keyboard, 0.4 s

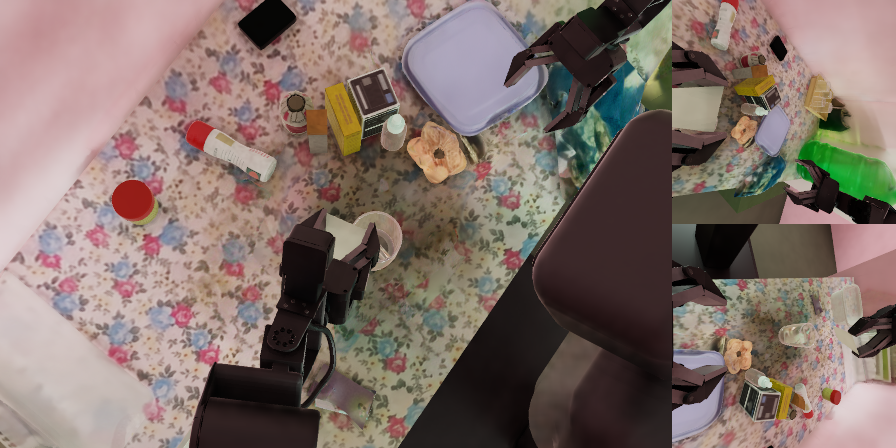R 249 1014 358, -54 72 -43, -62 0 78, 69. L 11 982 189, 31 54 78, 95 -11 -30, 53. Camera 1199, 0 98 20, 100 0 0

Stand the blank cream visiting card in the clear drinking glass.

L> d18 f4 w5 i10 e12 l4 x6
